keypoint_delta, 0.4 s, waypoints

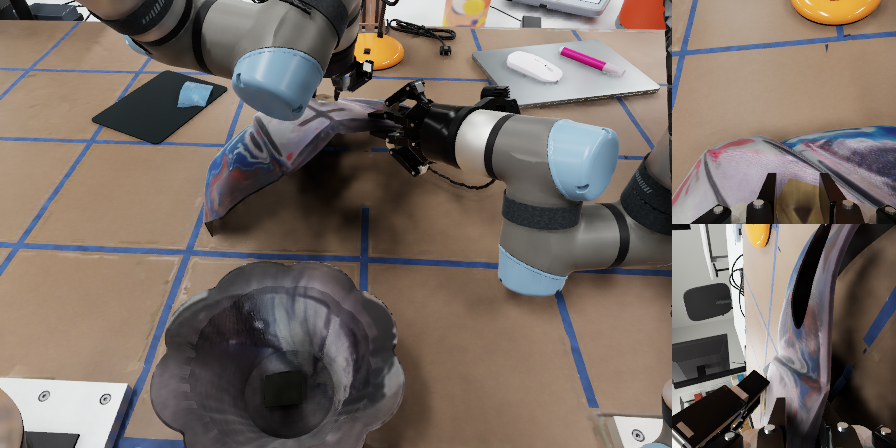R 60 394 572, -62 34 71, 13 93 -34, 22. L -19 383 643, -3 83 56, 99 10 -9, 30. Camera 481, -1 73 68, 100 1 0

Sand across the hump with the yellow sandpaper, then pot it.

R500500500503520492497480507 L476500483488488513547497508
